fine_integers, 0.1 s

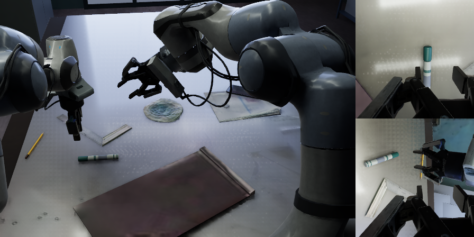R 670 83 297, 10 78 -61, 4 61 79, 49. L 690 260 124, -1 -1 -100, 100 2 -1, 50. Camera -363 13 880, 82 -8 -56, -9 -100 0
66980,8260,29722,1236,27503,13464,4927,69015,26042,12396,-22016,-22382,228,5032

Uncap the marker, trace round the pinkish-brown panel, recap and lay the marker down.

66957,8258,29683,1245,27508,13437,4979,68414,25505,13576,-22175,-22574,460,4985
